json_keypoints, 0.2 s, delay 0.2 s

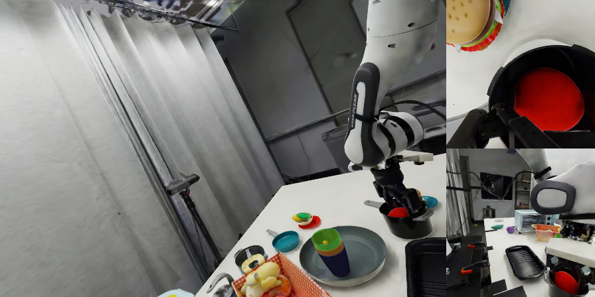R 458 -302 59, 0 1 -100, -63 77 1, 73. Camera 345 449 519, 66 -75 -7, -70 -58 -43
{"arm": {"points": [458.1, -303.1, 178.9, 487.2, -338.1, 58.6, 428.5, -266.4, 59.2]}}

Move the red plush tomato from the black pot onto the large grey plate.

{"arm": {"points": [459.5, -303.8, 169.6, 489.0, -338.9, 49.4, 430.0, -267.1, 49.9]}}
